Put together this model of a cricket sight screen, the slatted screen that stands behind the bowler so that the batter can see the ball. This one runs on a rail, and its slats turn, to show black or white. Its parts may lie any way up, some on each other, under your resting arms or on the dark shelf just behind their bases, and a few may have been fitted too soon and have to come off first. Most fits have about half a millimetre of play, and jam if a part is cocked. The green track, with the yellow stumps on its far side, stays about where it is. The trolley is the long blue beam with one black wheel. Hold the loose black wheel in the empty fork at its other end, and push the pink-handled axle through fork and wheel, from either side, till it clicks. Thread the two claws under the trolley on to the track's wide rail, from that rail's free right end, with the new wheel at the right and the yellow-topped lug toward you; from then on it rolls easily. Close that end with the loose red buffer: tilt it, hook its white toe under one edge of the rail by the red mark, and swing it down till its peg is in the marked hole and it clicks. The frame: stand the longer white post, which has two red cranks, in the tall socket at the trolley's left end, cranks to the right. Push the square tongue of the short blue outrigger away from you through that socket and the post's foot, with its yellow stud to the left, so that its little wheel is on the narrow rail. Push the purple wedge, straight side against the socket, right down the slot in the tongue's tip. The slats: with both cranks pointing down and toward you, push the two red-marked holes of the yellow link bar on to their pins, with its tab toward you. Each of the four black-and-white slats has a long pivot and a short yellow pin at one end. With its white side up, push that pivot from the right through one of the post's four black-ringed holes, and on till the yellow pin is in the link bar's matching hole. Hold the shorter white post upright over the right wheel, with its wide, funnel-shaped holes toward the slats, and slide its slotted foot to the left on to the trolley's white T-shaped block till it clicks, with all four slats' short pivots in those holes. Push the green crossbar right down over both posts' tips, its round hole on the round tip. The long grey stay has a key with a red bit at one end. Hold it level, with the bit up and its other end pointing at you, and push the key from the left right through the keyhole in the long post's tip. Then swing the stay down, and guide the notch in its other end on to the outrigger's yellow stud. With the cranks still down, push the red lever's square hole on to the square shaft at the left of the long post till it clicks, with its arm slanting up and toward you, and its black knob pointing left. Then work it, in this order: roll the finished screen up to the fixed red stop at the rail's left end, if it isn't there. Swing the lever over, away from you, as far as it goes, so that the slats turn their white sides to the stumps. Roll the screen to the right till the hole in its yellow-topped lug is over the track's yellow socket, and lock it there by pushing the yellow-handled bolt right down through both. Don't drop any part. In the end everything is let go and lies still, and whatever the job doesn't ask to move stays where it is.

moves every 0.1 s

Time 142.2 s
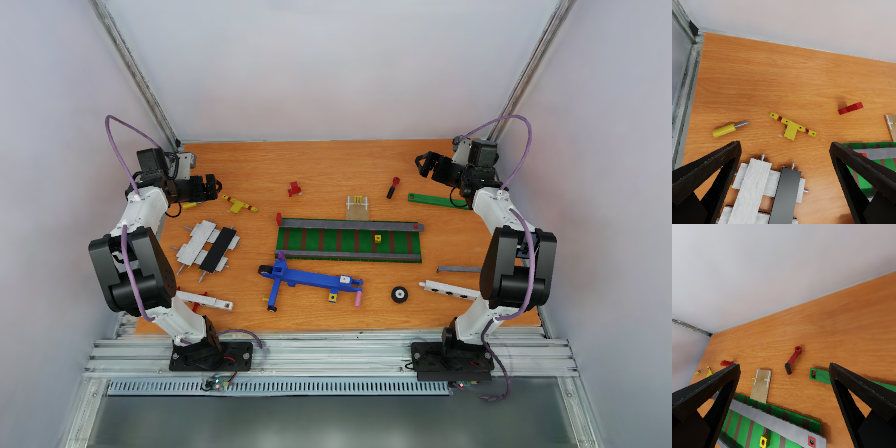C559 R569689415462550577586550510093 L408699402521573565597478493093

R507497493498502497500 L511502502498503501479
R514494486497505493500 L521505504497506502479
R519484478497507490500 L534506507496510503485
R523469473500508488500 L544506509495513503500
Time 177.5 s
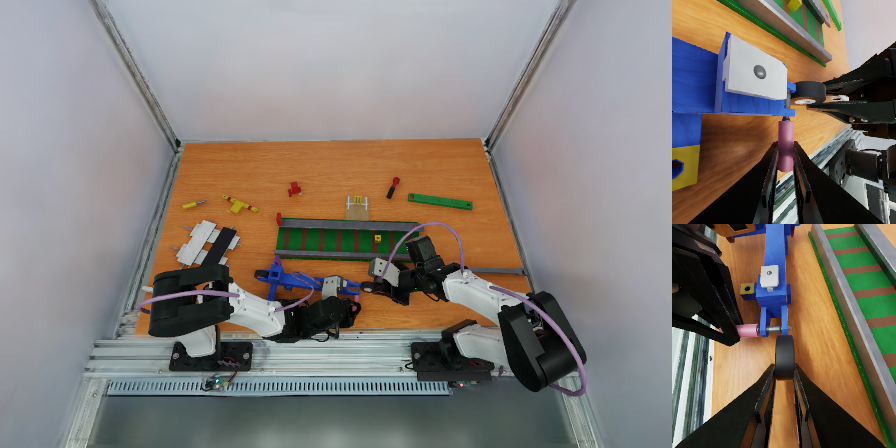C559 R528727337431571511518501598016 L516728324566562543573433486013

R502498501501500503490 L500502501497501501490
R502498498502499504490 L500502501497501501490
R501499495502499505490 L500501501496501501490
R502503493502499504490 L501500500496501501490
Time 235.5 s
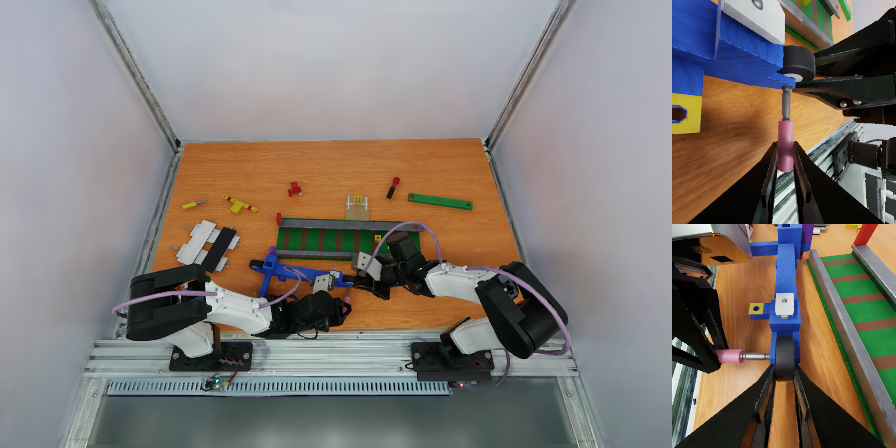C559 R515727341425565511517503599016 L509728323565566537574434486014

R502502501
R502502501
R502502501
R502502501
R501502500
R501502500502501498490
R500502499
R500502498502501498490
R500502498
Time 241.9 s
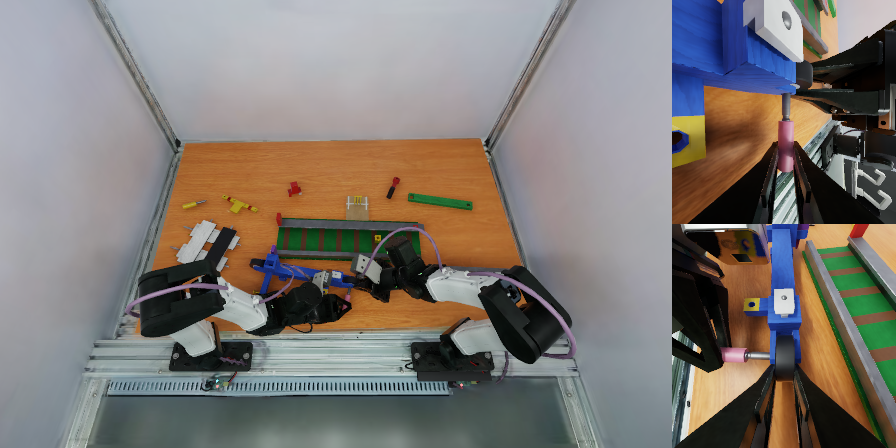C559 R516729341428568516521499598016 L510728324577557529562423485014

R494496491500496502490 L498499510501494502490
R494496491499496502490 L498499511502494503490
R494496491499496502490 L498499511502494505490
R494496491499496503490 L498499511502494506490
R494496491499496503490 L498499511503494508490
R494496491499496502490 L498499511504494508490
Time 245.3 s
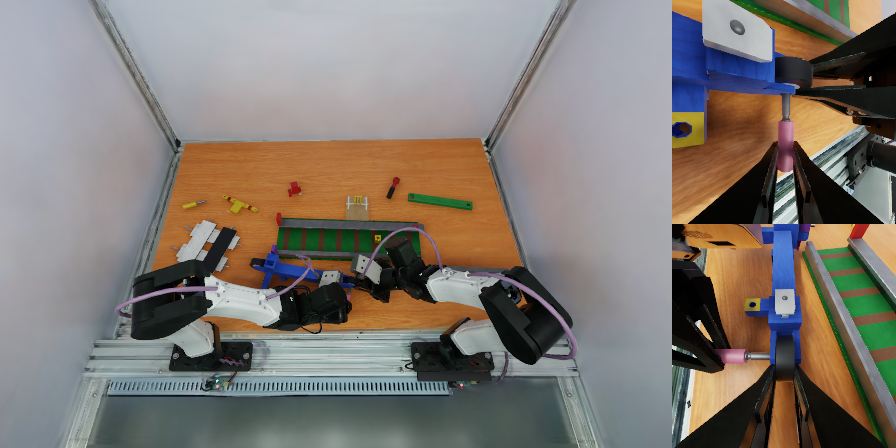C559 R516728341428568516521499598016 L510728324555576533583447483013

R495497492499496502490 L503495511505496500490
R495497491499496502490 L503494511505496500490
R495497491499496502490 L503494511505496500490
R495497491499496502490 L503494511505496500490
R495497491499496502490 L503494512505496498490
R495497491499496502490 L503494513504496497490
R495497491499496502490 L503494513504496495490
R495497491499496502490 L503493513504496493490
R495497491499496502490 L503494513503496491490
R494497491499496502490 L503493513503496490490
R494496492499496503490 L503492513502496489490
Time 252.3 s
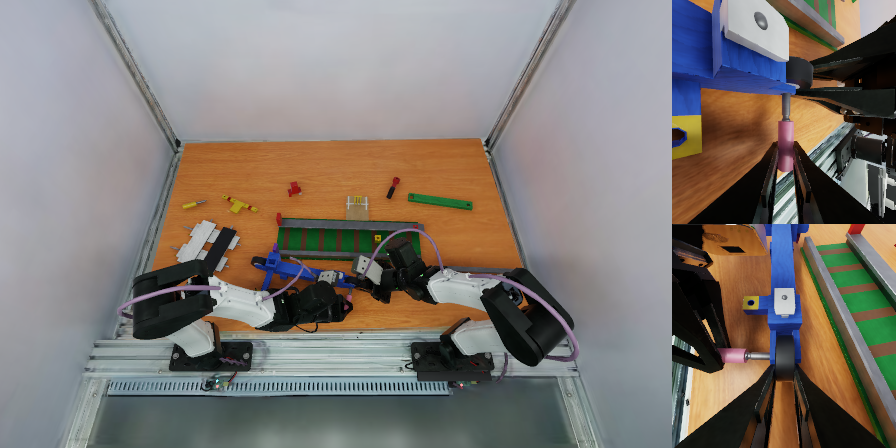C559 R517729340429569518523498597016 L510729324566569530575436482014

R492495489499494504490 L498495517503492497490
R492495489498494504490 L498495517503492497490
R492495489498494504490 L498495517503492497490
R492495489498494504490 L498495517503492497490
R492495489499494504490 L498495517503492497490
R492495489498494504490 L498495517503492497490
R492495489498494504490 L498495516503492497490
R492495489498494504490 L498495517503492497490
R492495489498494504490 L498495517503492497490
R492495489498494504490 L498495517503492497490
R493495490498495504490 L498496513502493498490
R495495492497495504490 L498497510502493499490
R495496493497495504490 L499497508501494499490
R496496494497496504490 L499497506501494500490
R497496495496496503490 L499497504500495500490
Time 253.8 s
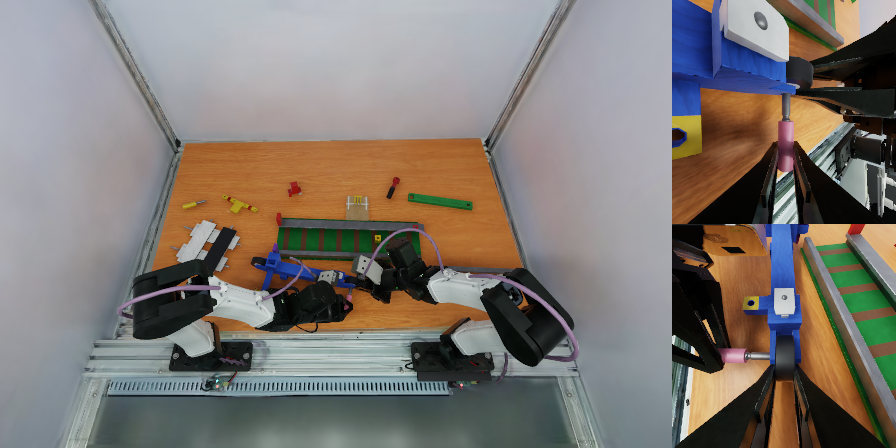C559 R517729341429568518523498597016 L511729324567569530574435482014

R497496496496496503490 L499498502500495501490
R498496498496496503490 L499497501499495501490
R498497499496497502490 L499497500499496501490
R499497501497497502490 L499497501500496502490
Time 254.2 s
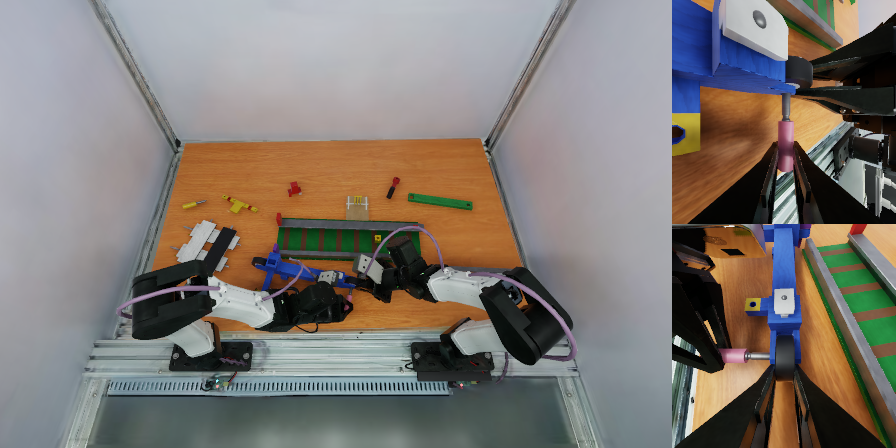C559 R517729340428568515522501598016 L511728324567568530574435483014

R500497503497498501490 L499498502500496502490
R500497503 L499498502500496502490
R500498503 L498499502500496502490
R500498502 L498499502499497502490
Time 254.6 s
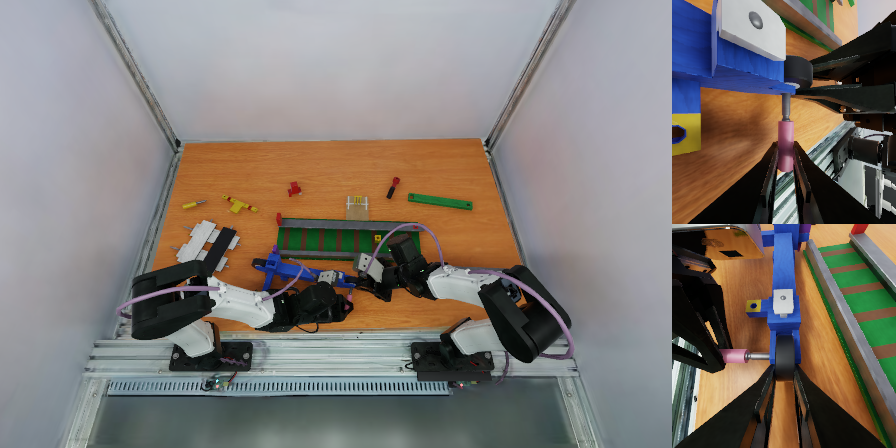C559 R517728340427567513521503598016 L511728324567568530574435484014

R500498502 L498499501499497502490
R500498503 L498499501499497502490
R500498502 L498500502500497501490
R500499502 L498500502
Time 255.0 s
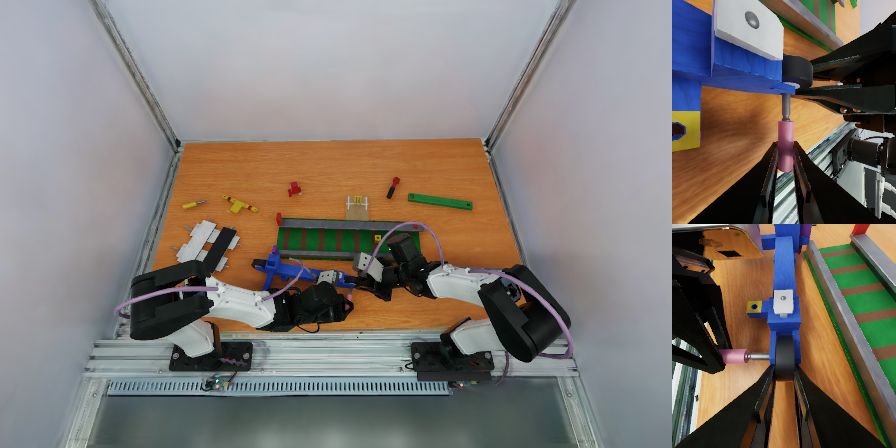C559 R517728340427567512520504598016 L511728324565569531575435486014

R500499502 L498501502
R500499502 L498501502
R500500502 L498501501
L498501501
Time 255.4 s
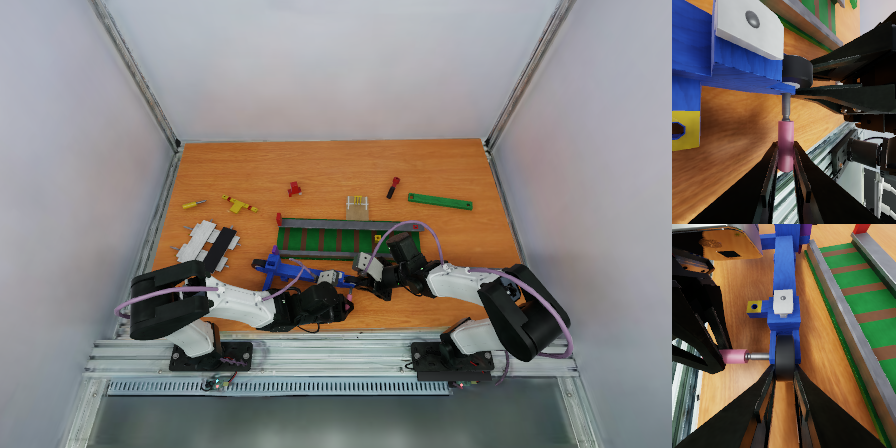C559 R517728340427567511520505598016 L511728324565569531575435486014

R500499502 L498501502
R500499502 L498501502
R500500502 L498501502
R500500502 L498501502
R500500502 L498501501
R500500501501500500531 L498501501
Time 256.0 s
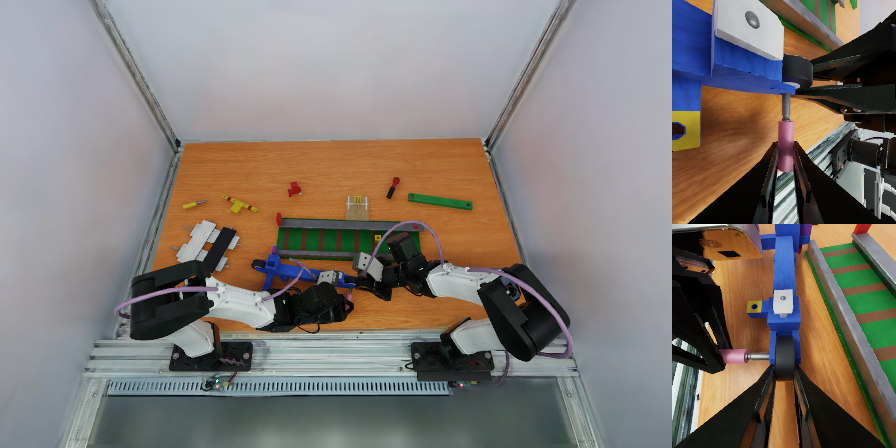C559 R517728340427567511519505598018 L511728324565569531575435486014

R499500500500500500531 L498501501
R500500501500500500526 L498501501
R502502504501502498500 L499501498
R505497506502503499500 L500501497
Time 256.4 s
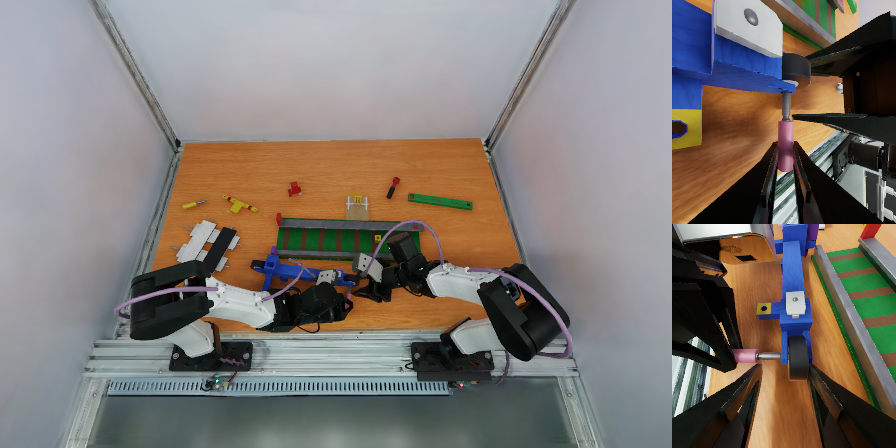C559 R516727339425566508516507598046 L511728325565569533575436486014

R508492508503504500500 L500501497
R504490508504504502500 L499502498
R499488509505504503500 L499502498
R495491509505504504500 L499501498
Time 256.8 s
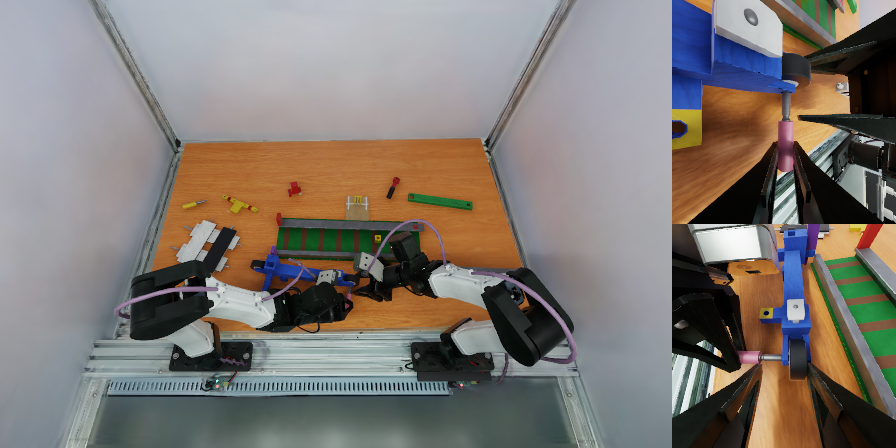C559 R516725339423563508515506599046 L511728325565569533575436486014

R494492510504505504500 L500502498
R492493510504505505500 L500502498
R492494509504505505500 L500501498
R493495509503505506500 L500501498
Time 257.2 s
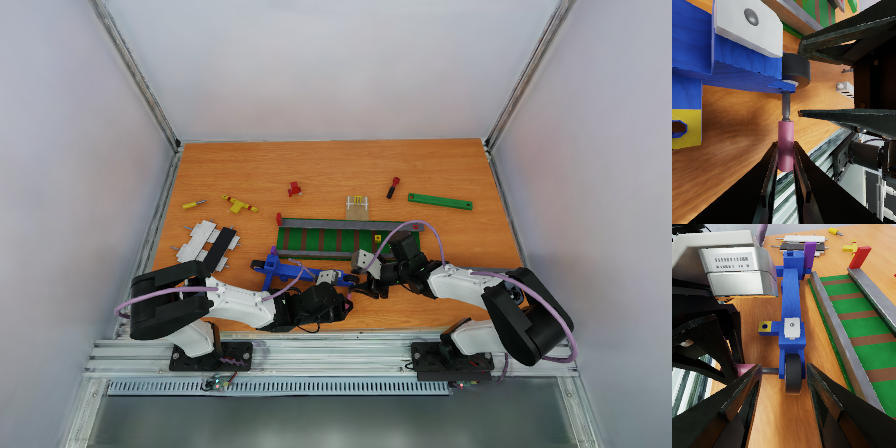C559 R513722340420559510515503599046 L511728325565569533575436486014

R494498508502506505500 L500501498
R494500507501506505500
R495501505501506504500
R497502505501506503500
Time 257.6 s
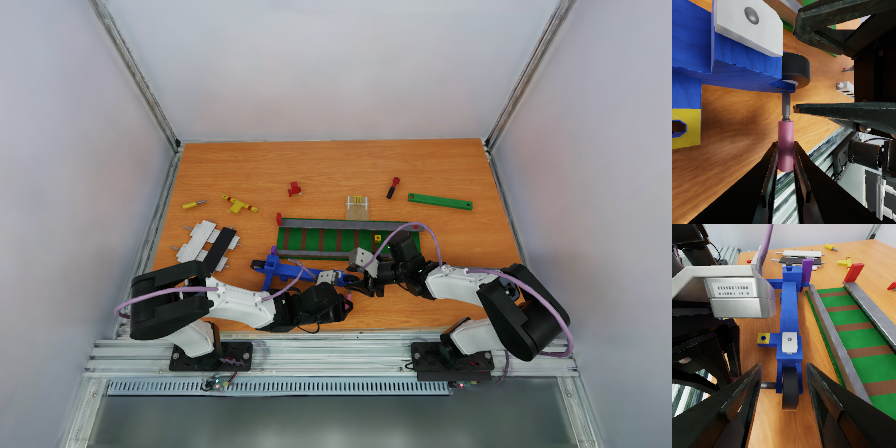C559 R510720341416554511515502599046 L511728324565569532575436486014

R498501506501506503500
R497501506501506503500
R499503506501506502500
R499504504500505502500
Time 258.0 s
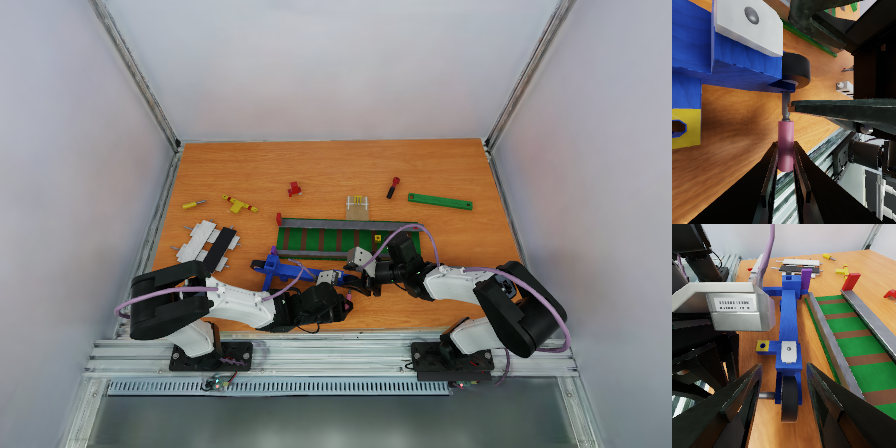C559 R507719342414550512515501599046 L511728324565569532575436486014

R500506503500505501500
R501506503499505500500
R502506502499505500500
R504506503499506499500
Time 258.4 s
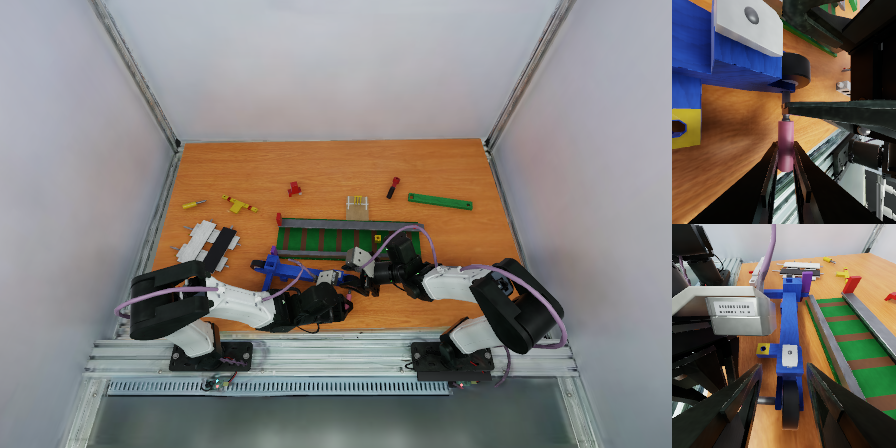C559 R506719342413548512514501599046 L511728324565569532575436486014

R505506503499506499500
R505507503499506498500
R505507503499506498500
R505506504500505498500
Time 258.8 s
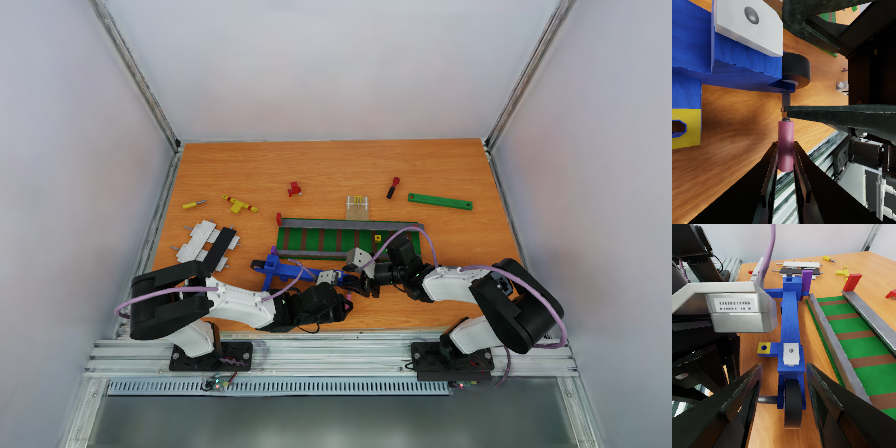C559 R507720341413548513516503599046 L511728324565569532575436486014

R504504505501505499500
R502502505501504499500
R501501504
R500500503
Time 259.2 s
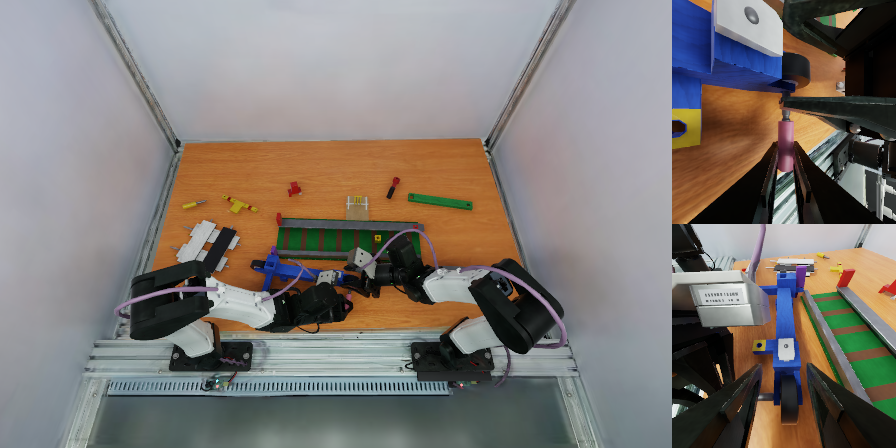C559 R507721343414549516520502598046 L511728324565569532575436486014

hold
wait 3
R498498502501498500500
R496498506502497501500
R492499505502497501500
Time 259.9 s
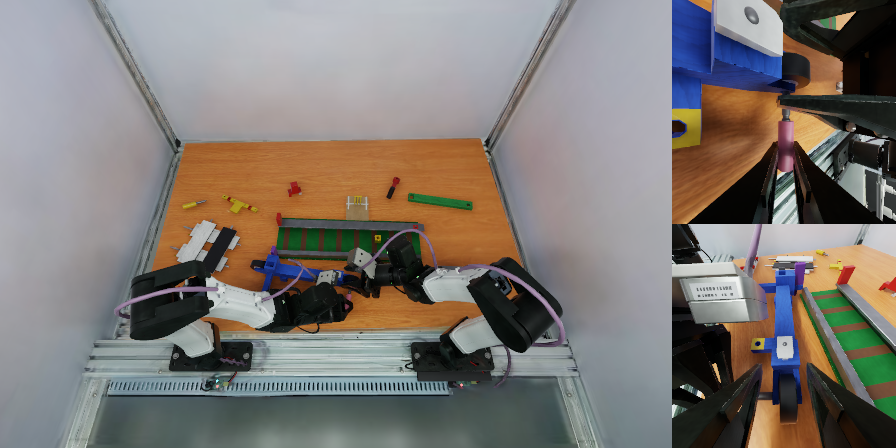C559 R508722343415550516520503598046 L511728324565569532575436486014

R488499505503497501500
R489494505504497502500
R488492506504497503500
R488493508504499503500
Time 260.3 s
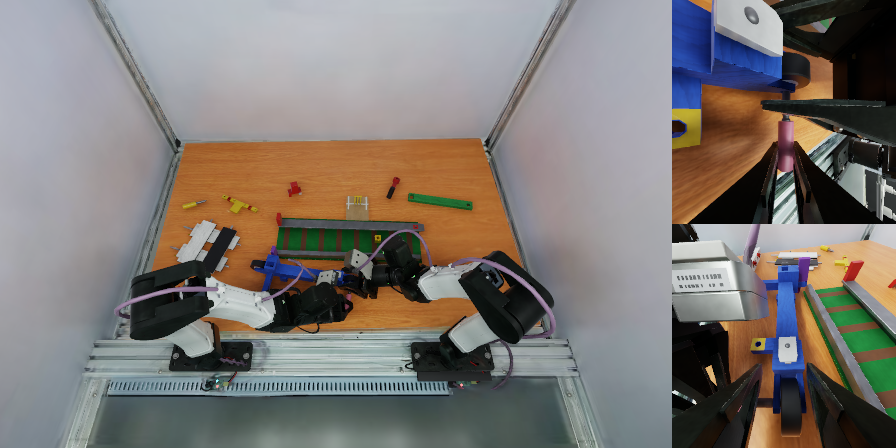C559 R506724343415551514518503598046 L511728324565569532575436486014

R489494508504499502500
R489496506503499502500
R489495506503499502500
R489496507
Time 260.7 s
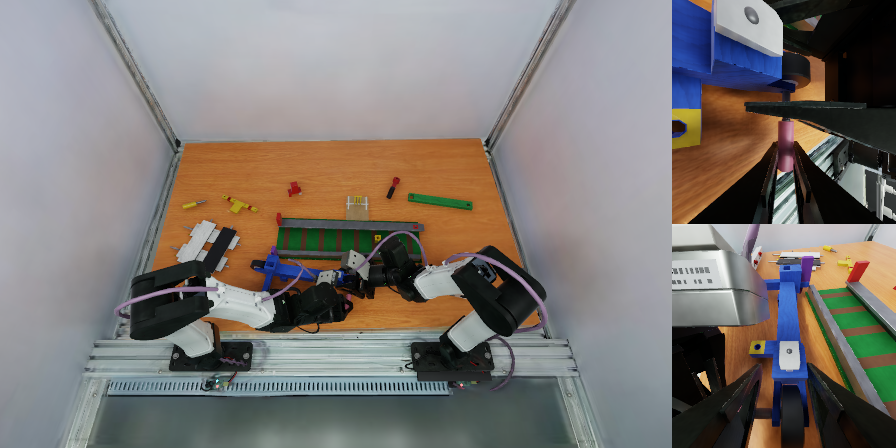C559 R504725342415551513517502599046 L511728324565569532575436486014

R491495506
R493493507
R495491507
R495492507
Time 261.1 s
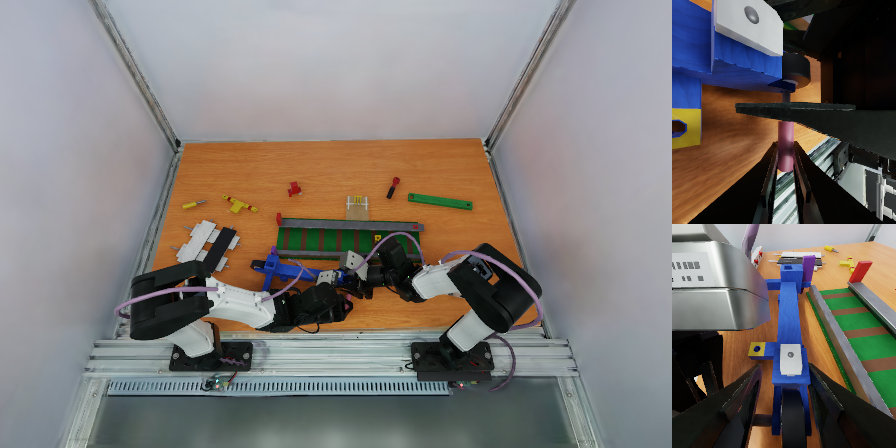C559 R503725343415550513516502599046 L511728324565569532575436486014

R495492506
R496493506
R498496503
hold
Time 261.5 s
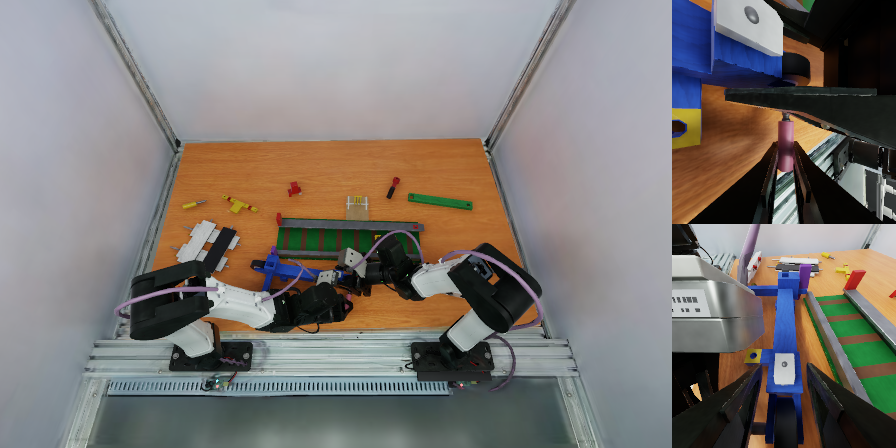C559 R502724344414549514517501599046 L511728324565569532575436486014

hold
R500500500499500499473
R500500500499500499473
R500500500499500500482
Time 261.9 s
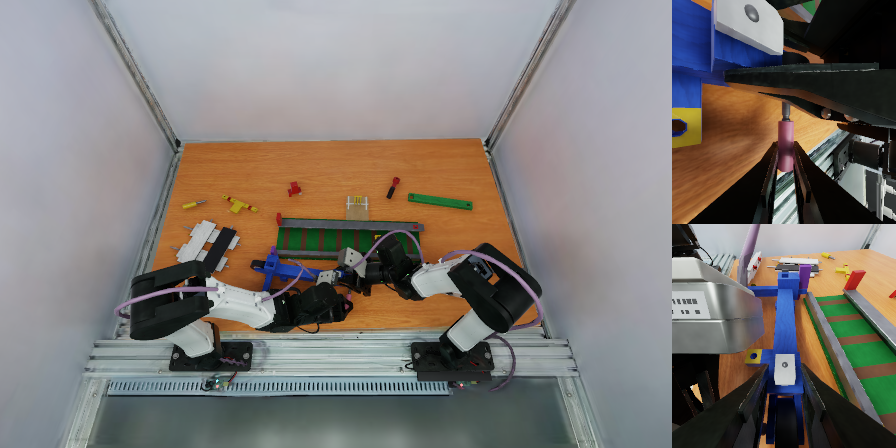C559 R502724344414549514517501599030 L511728324565569532575436486014

R501501500500500499490
R501501500500500499490
R501501500499500499490
R500501500
R501501500
R501501499
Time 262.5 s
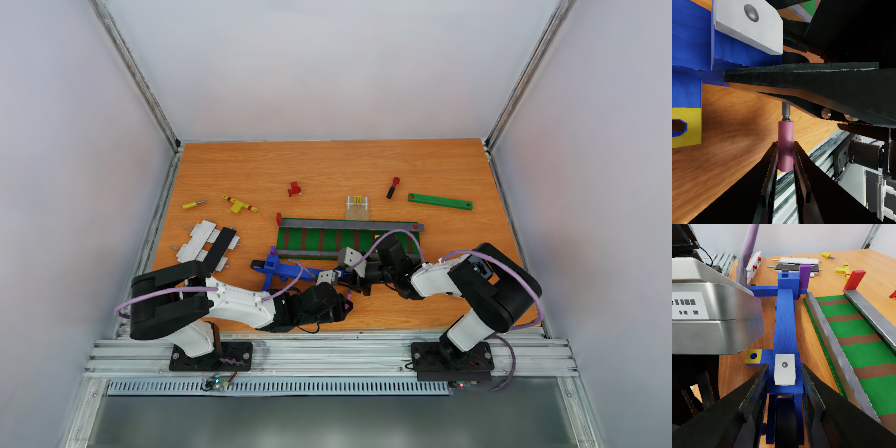C559 R501723344414549514516501599030 L511728325565569533575436486014

hold
hold
hold
hold
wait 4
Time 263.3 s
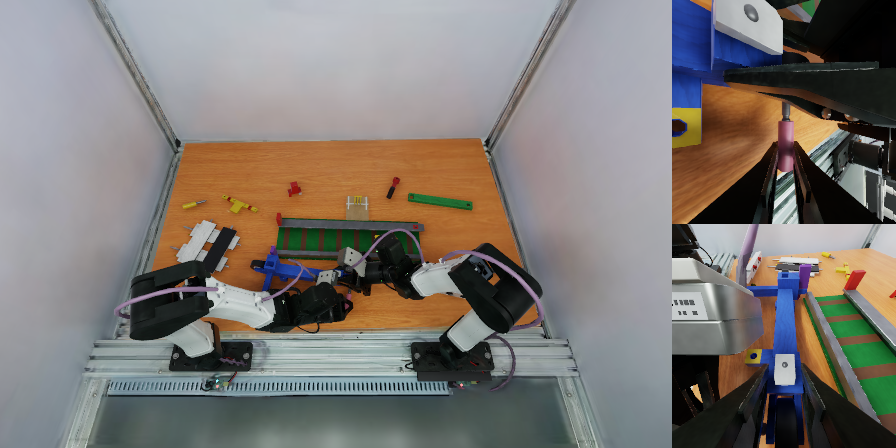C559 R501723344414549514516501599030 L511728325565569533575436486014

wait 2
L499500503
R500501498 L499500506
R500501497 L500500507
R499501497 L500499508
